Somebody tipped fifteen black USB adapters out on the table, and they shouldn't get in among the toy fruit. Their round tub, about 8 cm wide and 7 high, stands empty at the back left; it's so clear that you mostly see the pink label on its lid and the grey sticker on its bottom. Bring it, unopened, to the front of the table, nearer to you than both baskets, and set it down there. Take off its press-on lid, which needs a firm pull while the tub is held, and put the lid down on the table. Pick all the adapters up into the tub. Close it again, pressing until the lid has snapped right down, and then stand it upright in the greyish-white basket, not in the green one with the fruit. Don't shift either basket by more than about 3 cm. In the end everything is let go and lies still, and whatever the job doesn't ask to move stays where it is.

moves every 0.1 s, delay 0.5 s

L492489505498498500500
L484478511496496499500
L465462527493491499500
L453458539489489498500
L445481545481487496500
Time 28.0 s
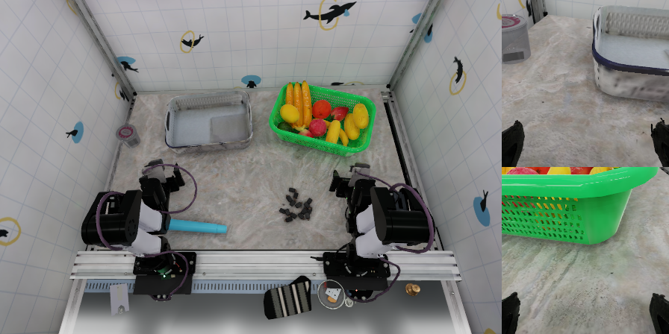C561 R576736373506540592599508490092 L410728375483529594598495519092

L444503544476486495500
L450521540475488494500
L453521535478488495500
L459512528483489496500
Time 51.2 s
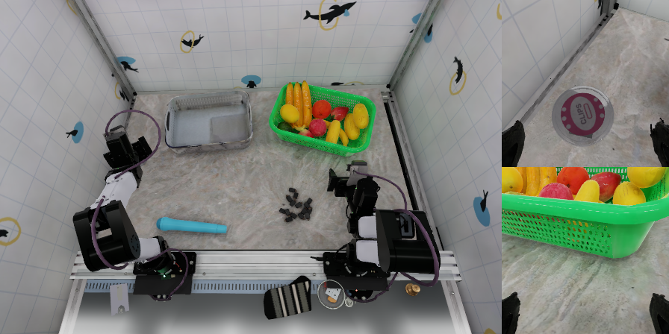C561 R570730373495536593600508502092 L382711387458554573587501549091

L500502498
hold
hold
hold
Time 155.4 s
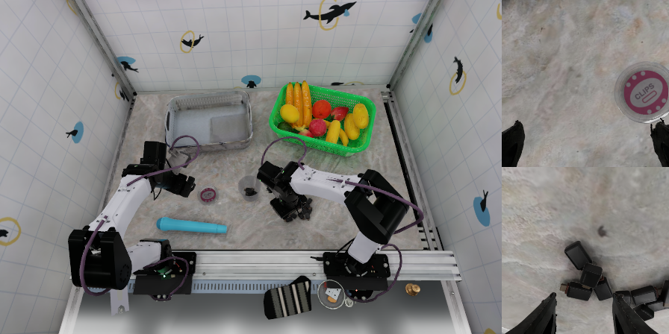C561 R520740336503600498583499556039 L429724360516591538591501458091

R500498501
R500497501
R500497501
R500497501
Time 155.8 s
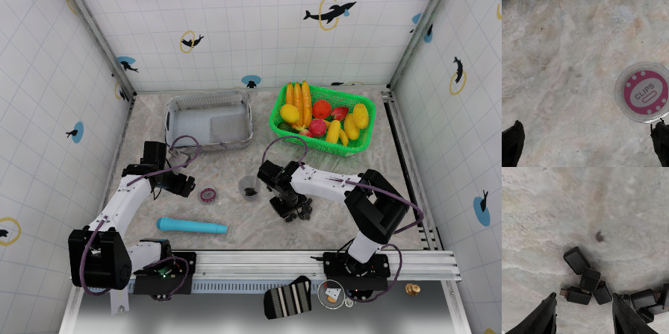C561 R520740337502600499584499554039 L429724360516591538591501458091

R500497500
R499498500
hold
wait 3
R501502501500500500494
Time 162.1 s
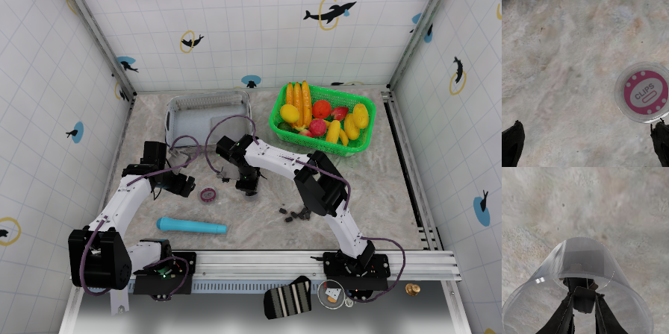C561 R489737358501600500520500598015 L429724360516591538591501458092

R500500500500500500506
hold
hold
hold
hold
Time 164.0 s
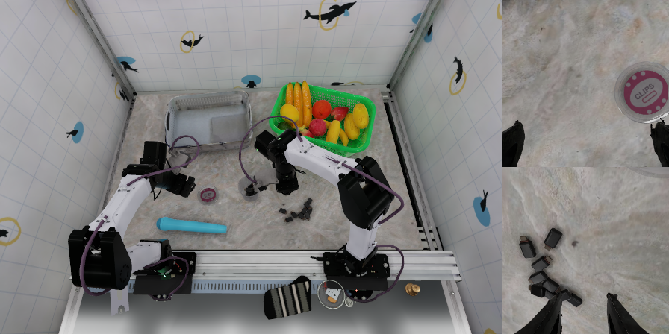C561 R526728349505600494478507597032 L429724360516591538591501458092

R498506515507490504500
R498501512506496503500
R501499507503499502500
R503498504
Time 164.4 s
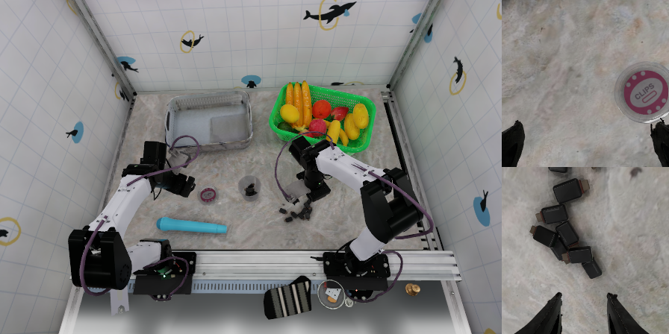C561 R541736346504600493452508587032 L429724360516591538591501458092

R504497503
R504497502
R503497502
R502497501
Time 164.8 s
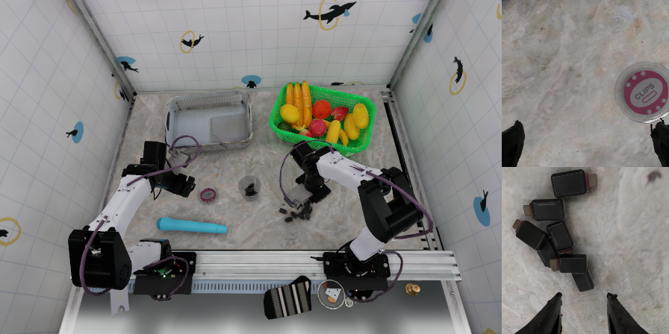C561 R541740348501600498441502581032 L429724360516591538591501458092

R501497500
R500497500
R500497500
R500497499
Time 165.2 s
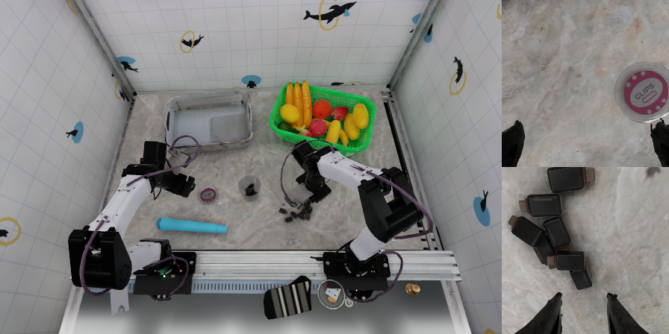C561 R541741349500600498441502581032 L429724360516591538591501458092

R500497499
R500497500
R500498499
hold
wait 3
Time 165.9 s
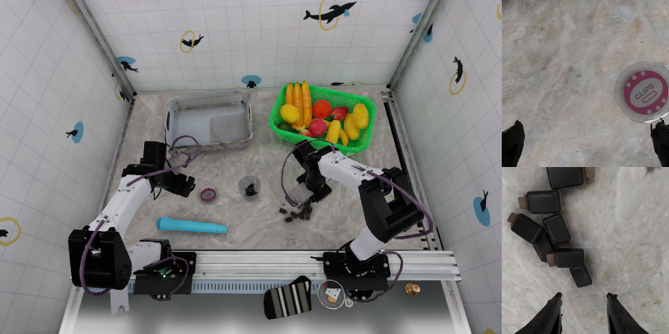C561 R542740349500600499441501581032 L429724360516591538591501458092

hold
R500506497500490500500
R500512496500480500500
R500513496500481500500
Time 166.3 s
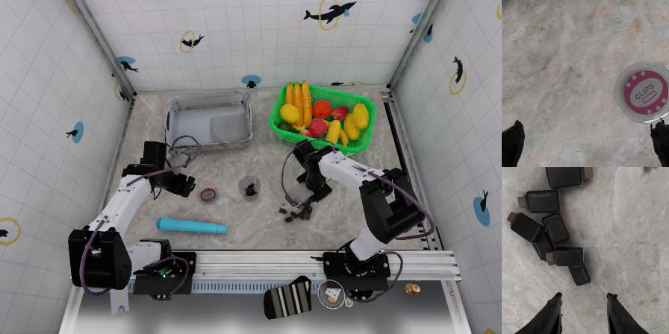C561 R542740350500600499441501581032 L429724360516591538591501458092

R498511501501487500500
R496509506502493501500
R496511506502496501500
R496513505502497501500
R497514503
R497514503
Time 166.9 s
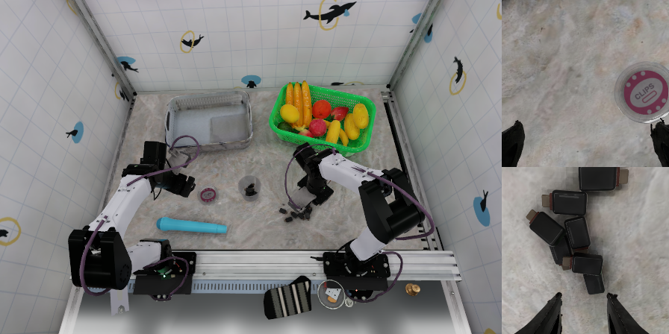C561 R543742347501600497432503573032 L429724360516591538591501458092

R497514504
R496512504
R497511503
R497510502
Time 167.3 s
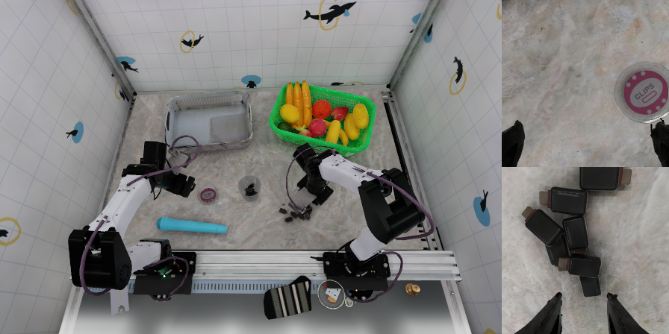C561 R543743348500600499429501570032 L429724360516591538591501458092

R498510502
R498510502
R498510501
R498508501
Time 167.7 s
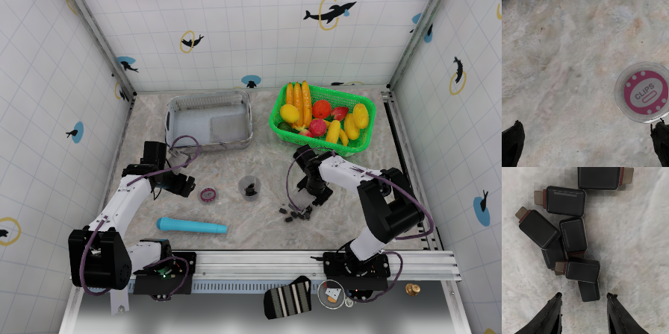C561 R543744348500600500429500570032 L429724360516591538591501458092

R498504501
R499501502
hold
hold
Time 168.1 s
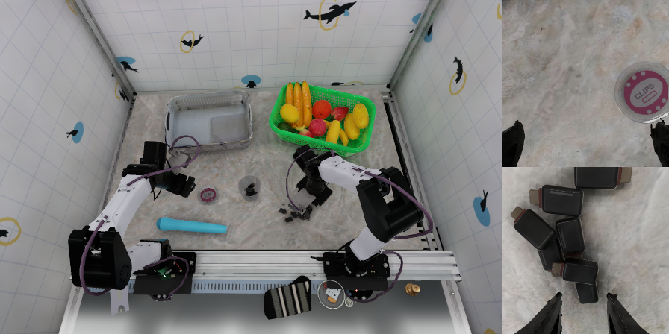C561 R542746348500600499428501570032 L429724360516591538591501458092

hold
hold
R500500499499500499474
R500500499500500499474
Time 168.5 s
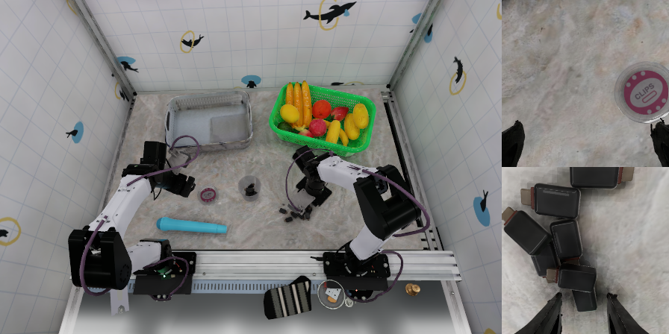C561 R542747349500600499428500570032 L429724360516591538591501458092

R500500500500500500488
R500499500500500500492
R500499500500500500492
R500499500500500500492
R500479500
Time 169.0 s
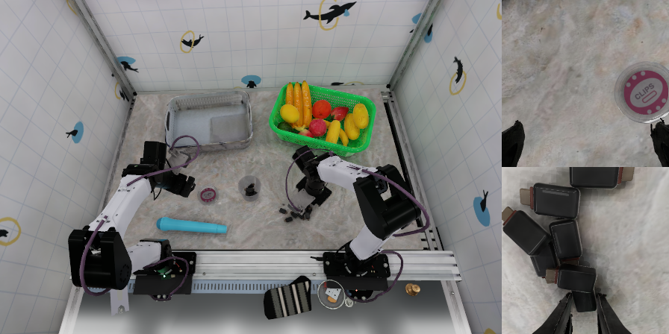C561 R542747349500600499428500570015 L429724360516591538591501458092

R500459500
R493434501500502500490
R486416501501503500490
R464431499499505499490
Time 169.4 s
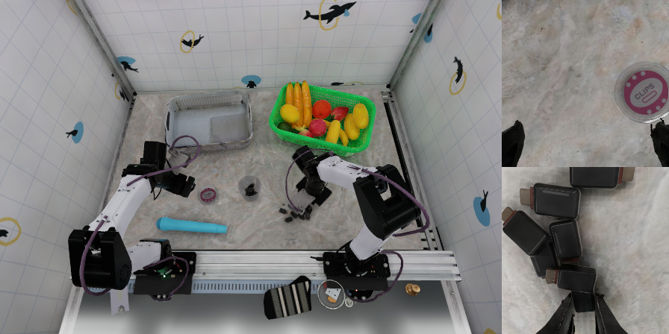C561 R542747349500600499428500570015 L429724360516591538591501458092

R448455493496507498490
R437482491493509496490
R433498495493512495490
R430500501495514496490
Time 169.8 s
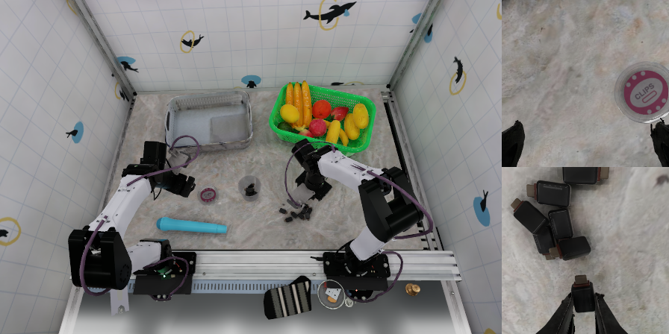C561 R539733353498600502428497569015 L429724360516591538591501458092

R428497505497514498490
R433501505498514498490
R440508503498513498490
R467523498497512497490
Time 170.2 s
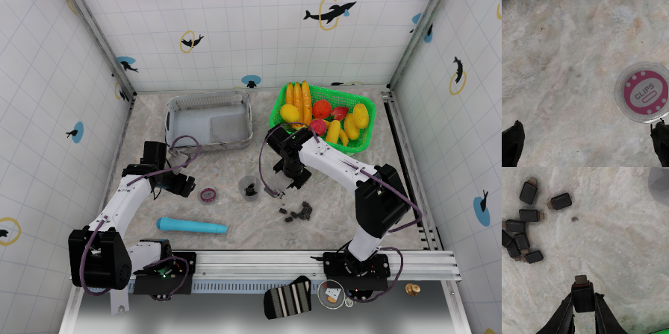C561 R520723354498600502427497569015 L429724360516591538591501458092

R488533496497512497490
R502531496498510498490
R500528500500507500490
R495519503501505502490
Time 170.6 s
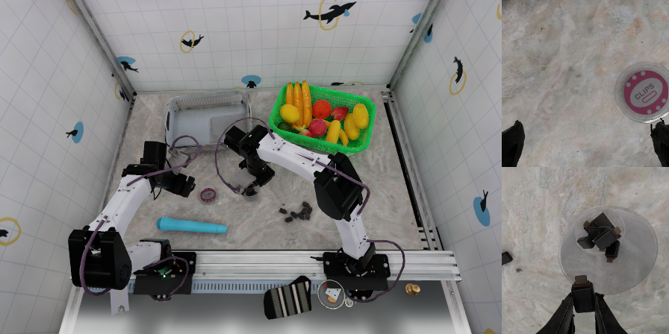C561 R490726357498600501433498574015 L429724360516591538591501458092

R493510505502504502490
R494506504502503502490
R496505503501503501490
R497505502
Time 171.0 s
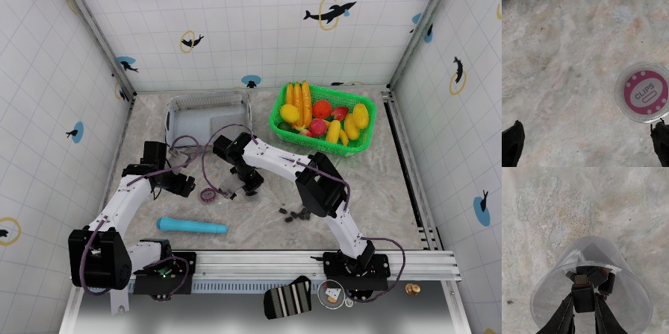C561 R489734355503600498438503578015 L429724360516591538591501458092

R498505501
R499504501
R499503501
hold
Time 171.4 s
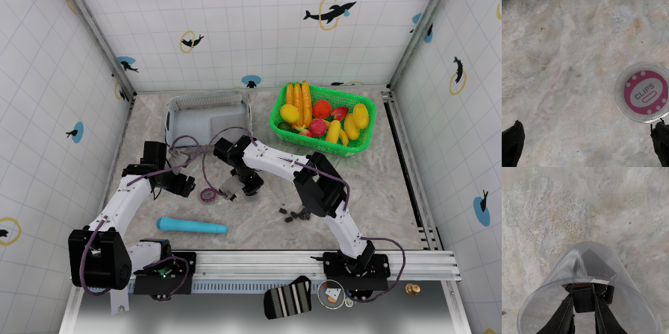C561 R488736356501600499439502579015 L429724360516591538591501458092

hold
hold
hold
hold
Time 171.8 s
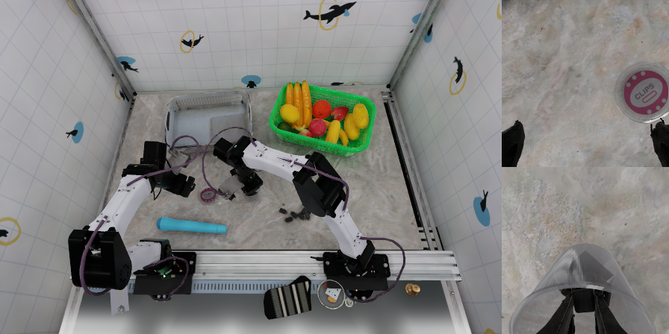C561 R488737356501600499441501580014 L429724360516591538591501458092

R501499500500500500514
R500499500500500500509
R500499500500500500506
hold
hold
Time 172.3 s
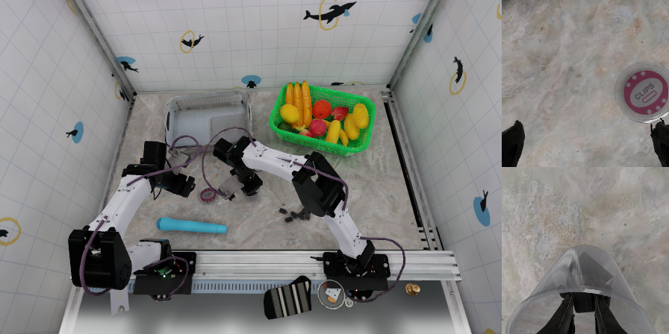C561 R488738356501600499441501581014 L429724360516591538591501458092

hold
hold
R500478500
R500456500
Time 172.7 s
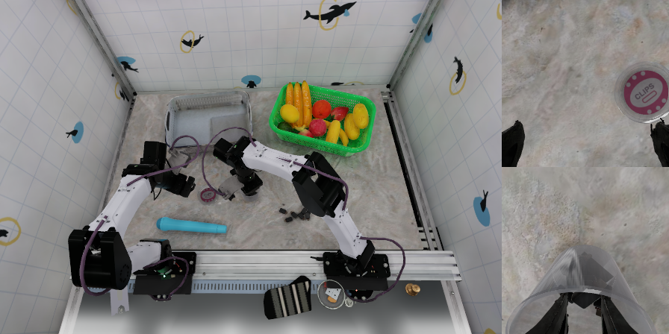C561 R488738356501600499441501581023 L429724360516591538591501458092

R516446489500502500500
R535447475499504499500
R562469456498506497500
R574481448499508498500
R574495449501509501511
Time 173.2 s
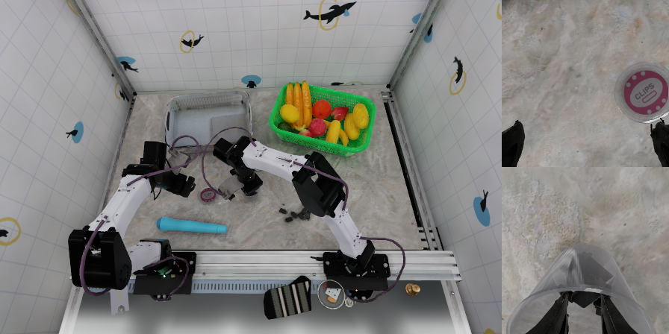C561 R487736357500600499441501581023 L429724360516591538591501458092

R564505457504509504511
R543521473505509506506
R527533485505510506500
R507533500505507507500
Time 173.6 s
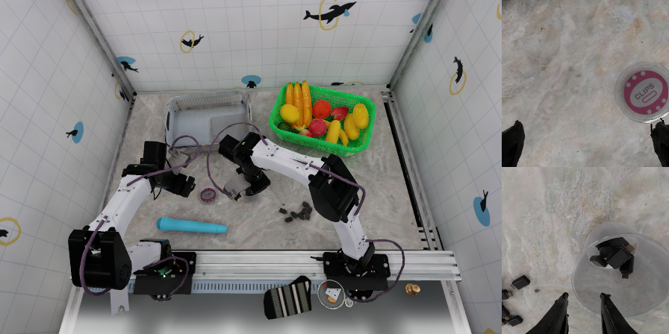C561 R498727348503600497444504583023 L429724360516591538591501458092

R496527507506505507500
R489510512506503508500
R490503511505503507500
R494499508503502504500
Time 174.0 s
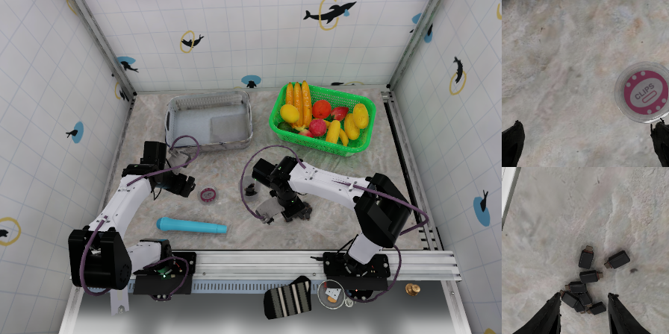C561 R523733330507600495451508587033 L429724360516591538591501458092

R498499505502502503500
R500499504501502502500
R500499504
R501499503
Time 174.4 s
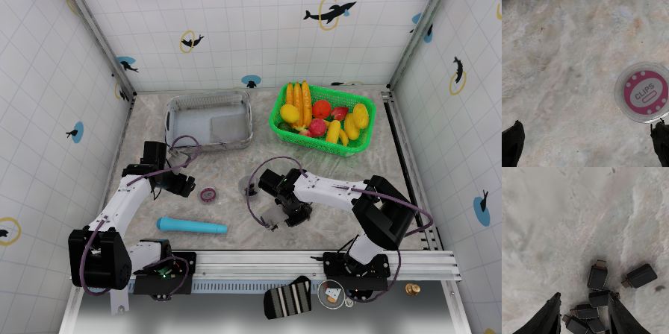C561 R522740330503600498453503588033 L429724360516591538591501458092

R501499502
hold
R500498500
R499498500
